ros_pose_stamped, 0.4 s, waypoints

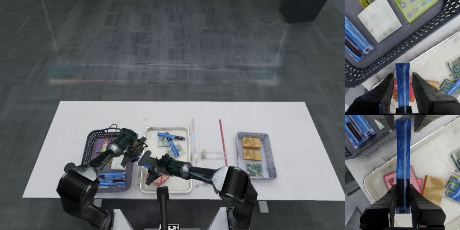R 199 75 100, 22 29 -93, 83 -56 2, 19. L 260 165 118, 1 1 -100, 82 -57 0, 30. Camera -84 -18 1031, 54 0 -84, -1 -100 -1
right_pose: {position: {x: 0.1986, y: 0.0751, z: 0.0996}, orientation: {x: -0.869, y: -0.461, z: -0.165, w: 0.077}}
right_gripper: {position: 0.0190}
left_pose: {position: {x: 0.2601, y: 0.1652, z: 0.1183}, orientation: {x: -0.886, y: -0.465, z: -0.008, w: 0.002}}
left_gripper: {position: 0.0296}

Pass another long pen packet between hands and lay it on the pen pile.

right_pose: {position: {x: 0.1982, y: 0.0761, z: 0.1032}, orientation: {x: -0.870, y: -0.459, z: -0.163, w: 0.080}}
right_gripper: {position: 0.0066}
left_pose: {position: {x: 0.2509, y: 0.1526, z: 0.0990}, orientation: {x: -0.884, y: -0.468, z: -0.008, w: 0.000}}
left_gripper: {position: 0.0298}
